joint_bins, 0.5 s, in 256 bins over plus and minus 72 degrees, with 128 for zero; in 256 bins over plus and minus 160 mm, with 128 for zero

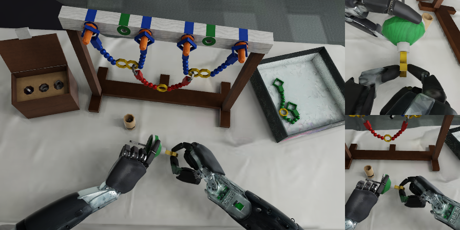R joints -32 -34 46 -102 -3 36 -11, 350 -49 55, 35 74 -58, 94 -26 24, 9, tips 9 22 126, 9 65 142, -2 35 87, -18 32 83, -36 29 82. L joints -35 25 -53 -89 -86 33 21, 366 10 74, 82 -54 -17, -3 -35 94, 68, tips -7 -7 124, -8 86 144, 4 33 85, 21 31 80, 37 31 78. Camera 154 1 757, 40 -7 -91, -1 -100 7

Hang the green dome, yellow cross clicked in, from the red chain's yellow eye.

128 129 128 128 128 129 128 0 128 128 128 128 128 128 128 128 128 128 128 128 128 128 128 128 128 128 128 128 128 128 120 128 128 128 128 128 128 128 128 128 128 128 128 128 128 128
